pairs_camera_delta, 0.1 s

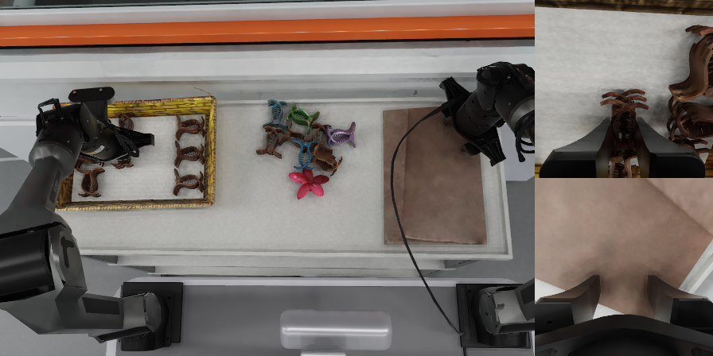R 346 -80 928, 7 21 97, -46 -86 22, 51. L -274 -53 964, 7 10 99, -100 7 6, 19. Camera 846, -9 -25 -96

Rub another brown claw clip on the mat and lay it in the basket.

R: position x=+3 y=+10 z=-3 rotation rx=-2.4 ry=+0.6 rz=-1.1 grip=-1 | L: position x=+1 y=+3 z=+1 rotation rx=-0.4 ry=-0.2 rz=+0.4 grip=-19
